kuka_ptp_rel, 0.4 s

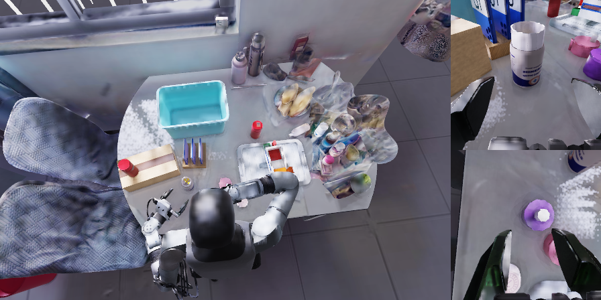R joints -79 -48 54 -50 71 78 7, 162 -10 95, 5 44 -90, 98 17 14, 39. L joints 21 18 22 -19 -18 -3 -59, 193 165 56, 75 -62 -22, -64 -77 1, 78. Camera -21 -20 1068, 37 -2 -93, -8 -100 -1

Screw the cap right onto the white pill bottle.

R: PTP_REL {A1 -13.38, A2 -0.43, A3 17.67, A4 -1.05, A5 -13.78, A6 -7.91, A7 12.51}
R: GRIP(63.9)
L: GRIP(78.4)
